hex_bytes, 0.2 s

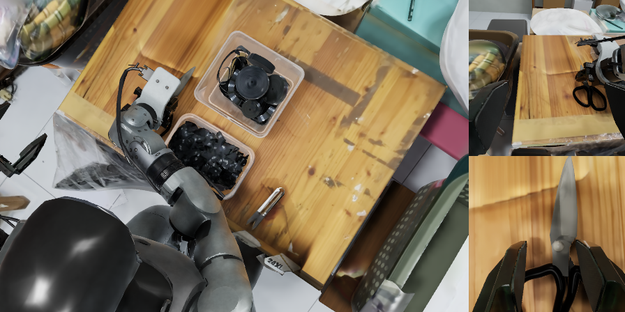R -220 884 188, 17 82 54, 80 21 -56, 38. L -419 709 106, 62 25 75, 77 -4 -63, 82. Camera 905, -9 99 7, 100 9 0

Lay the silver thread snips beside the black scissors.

8378027BA7FE83F7FF84E800800800800800800000
